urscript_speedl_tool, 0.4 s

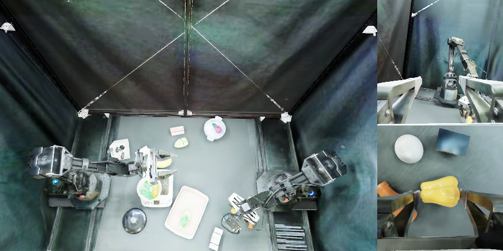R 271 1187 115, -7 100 -5, -69 -2 73, 57. L -32 936 277, 96 -25 9, 6 -14 -99, 60. Camera 1217, 2 90 43, 100 -3 0

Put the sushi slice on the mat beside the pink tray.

speedl(in_tool([-0.003, 0.000, 0.023, 0.00, 0.01, 0.00]), a=5) # right
rq_move(0) # right
speedl(in_tool([0.000, 0.000, 0.000, 0.00, 0.00, 0.00]), a=5) # left
rq_move(0) # left
